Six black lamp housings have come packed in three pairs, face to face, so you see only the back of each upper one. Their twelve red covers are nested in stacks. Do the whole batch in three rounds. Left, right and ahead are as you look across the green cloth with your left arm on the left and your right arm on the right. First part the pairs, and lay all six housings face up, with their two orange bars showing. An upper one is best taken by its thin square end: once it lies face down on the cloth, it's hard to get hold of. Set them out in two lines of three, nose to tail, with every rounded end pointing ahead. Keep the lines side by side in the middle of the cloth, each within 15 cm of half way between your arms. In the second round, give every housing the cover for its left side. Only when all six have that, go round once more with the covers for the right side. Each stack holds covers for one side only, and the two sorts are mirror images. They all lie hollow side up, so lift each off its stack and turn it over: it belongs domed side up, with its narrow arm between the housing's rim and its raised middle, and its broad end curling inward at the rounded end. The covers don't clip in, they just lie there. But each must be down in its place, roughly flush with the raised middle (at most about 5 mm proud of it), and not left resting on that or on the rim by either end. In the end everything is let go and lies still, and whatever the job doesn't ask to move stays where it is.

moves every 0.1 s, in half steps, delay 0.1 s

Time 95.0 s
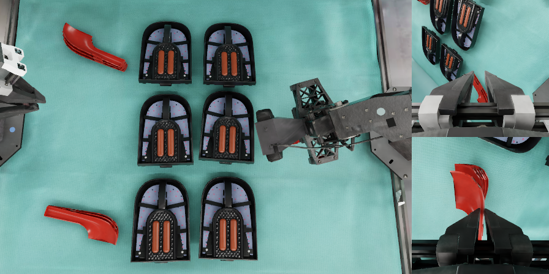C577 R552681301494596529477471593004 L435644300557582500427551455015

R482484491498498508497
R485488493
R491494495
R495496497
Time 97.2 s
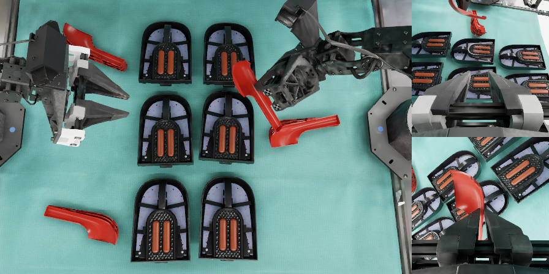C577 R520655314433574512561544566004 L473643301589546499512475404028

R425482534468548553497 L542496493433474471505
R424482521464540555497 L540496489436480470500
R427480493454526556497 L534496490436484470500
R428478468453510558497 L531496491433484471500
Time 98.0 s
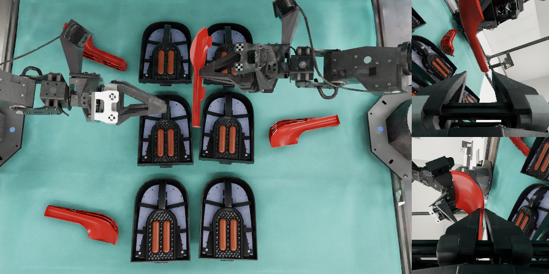C577 R497641311403524505524597504004 L486644300599513499512406468039

R493504465479488511497 L503494490441498474500
R501512482492494502497 L500496488451500477500
R502516492 L495496490473502486500
R504516493 L493496489491504495500
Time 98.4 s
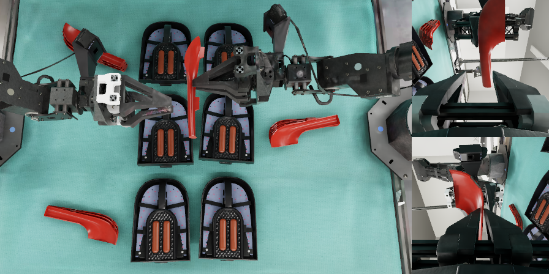C577 R495640308402518499518598497004 L488644299600501499501400499040

R505516496 L492496490
R505516496 L491496492
R504514498 L491496492
R502508497 L491496495
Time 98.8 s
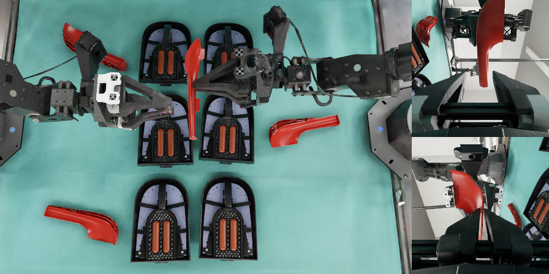C577 R496641308402519499519598496004 L488644299600500499500400502040

R501504498 L493494493
L494492494
L498492496
L499496497
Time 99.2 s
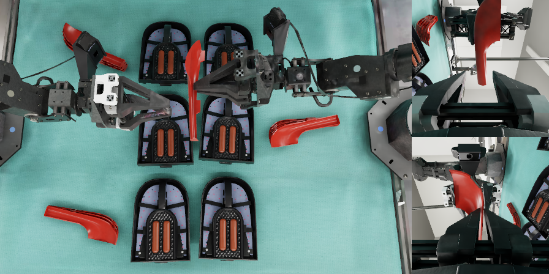C577 R496642307402520499520598496004 L488643298600500498500400502040

hold
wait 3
L515502502498500496500
L530502504496502495500
L548502506494502494500
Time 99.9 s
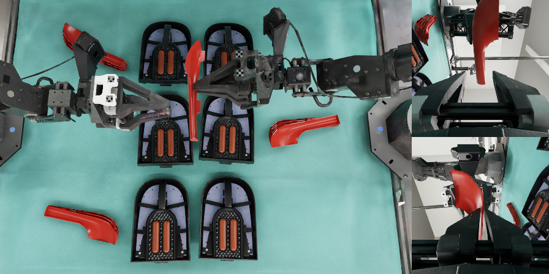C577 R496642307402520499520598496004 L488643298600499497499400501040

L561496511494502491500
L551496512494500494500
L537494513
L522494511
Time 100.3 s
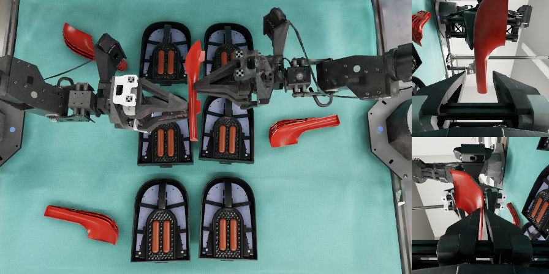C577 R496642307402520499520598496004 L495644297600496495496400504040

L514496511
L511498509
L509498512
L509498512498498499460
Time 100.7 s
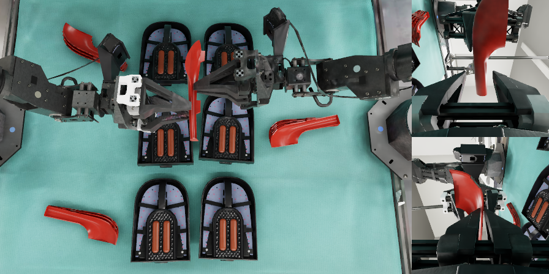C577 R496642307402520499520598496004 L497644297600496495496400504040

L508498510498498499460
L506500509498498499474
L505500508498498499482
L503498507498498499482
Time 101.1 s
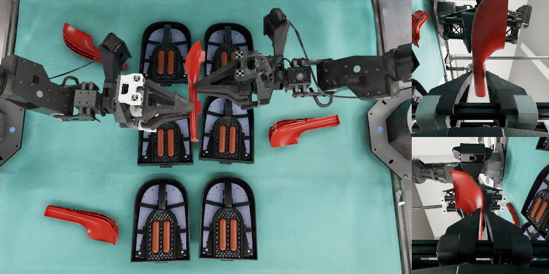C577 R496642307402520499520598496004 L497643297600495494495400504019

R498496499 L504498509498498499482
R498496499501500503514 L503498507
R498496499501500503507 L503498507
L501498505
hold
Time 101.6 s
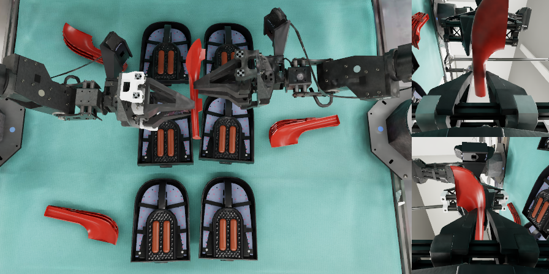C577 R496642307402519499519598496012 L498643299600495496495400505019

hold
hold
L499498497
R525498506504502498507
R550496514508504495507
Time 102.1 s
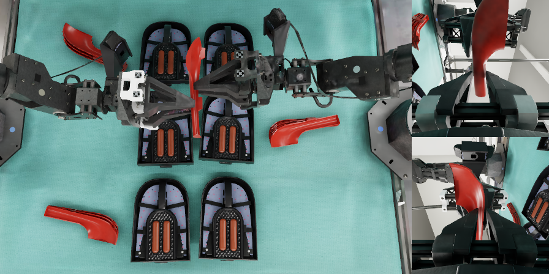C577 R496642307402519499519598497011 L498643299600495496495400505019

R571504541530512478508 L504510528507490511490
R578514568550518465500 L507520558511478523490
R581526575558516451500 L500534603514466542490
R582536569554510442500 L492540636514458553490
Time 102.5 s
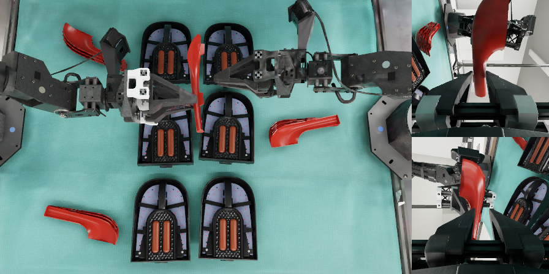C577 R506644312406532509533593517020 L498647304600505503505400501019

R588540540547494438500 L470548638509464566490
R593542517540482435500 L450550624499472574490
R593536489533464438500 L435540587486488576490
R592534465522454441500 L437530558481496566490
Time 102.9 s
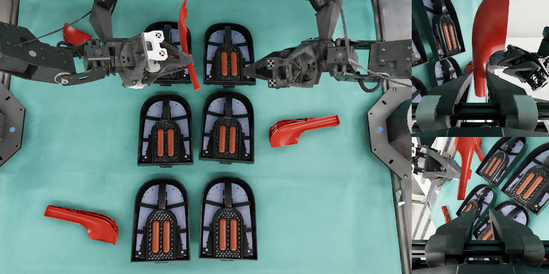C577 R523653317425564519562558552020 L491658328584550522550414503019

R559518468503470464500 L451516526481506547490
R549512457503466469500 L454500498472522542490
R553516448509452466500 L452488478457532544490
R564524438513440459507 L452482475454540549490
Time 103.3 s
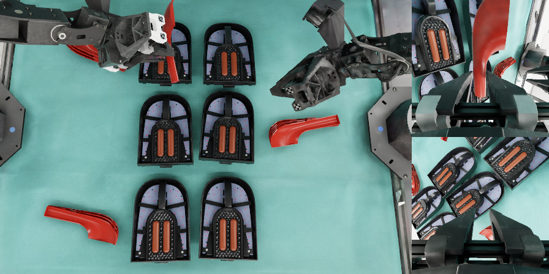C577 R534658310438578507560541569020 L483661330568573509573432506019

R565526432513436459507 L452482478454544552490
R564532441517436457509 L460514511466534564490
R563536450523436455506 L466544540476524574490
R554542470533440454510 L466570568490512578490
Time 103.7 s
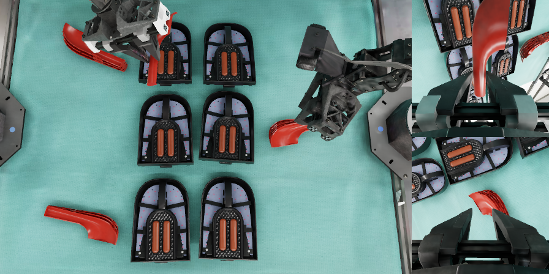C577 R546664298460592495535520591030 L476661328538590477592461500019

R545548483539442456507 L462578582499504579490
R531548500548446459512 L469570563502500555490
R517544510554448465509 L479556539502500532490
R503532514548458475509 L490528517502498513490
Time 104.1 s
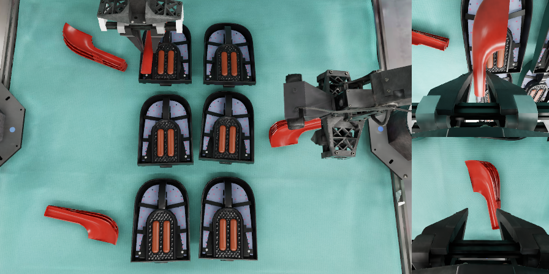C577 R556673296486599509500491600044 L471674339500597474600499497019

R494520513541468483500 L493510507501498505490
R495508511526486492500 L495498504
R496500507513496498500 L496496502
R497498505 L496496502
